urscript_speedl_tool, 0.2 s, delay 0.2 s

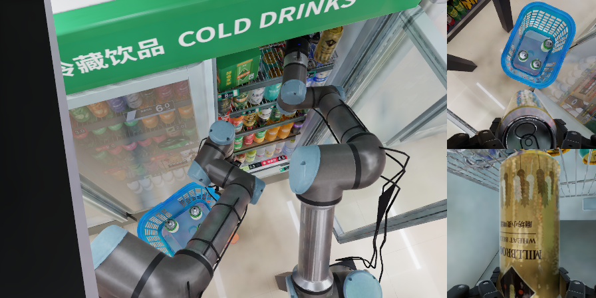R 258 965 823, 14 1 99, -99 0 14, 67. L -4 1244 384, 0 100 -1, -85 0 52, 67. Camera 1302, 0 94 34, 100 0 0

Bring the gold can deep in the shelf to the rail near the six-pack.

speedl(in_tool([0.002, 0.003, 0.001, 0.00, 0.00, 0.00]), a=5) # right
rq_move(123) # right
speedl(in_tool([0.000, 0.000, 0.000, 0.00, 0.00, 0.00]), a=5) # left
rq_move(124) # left
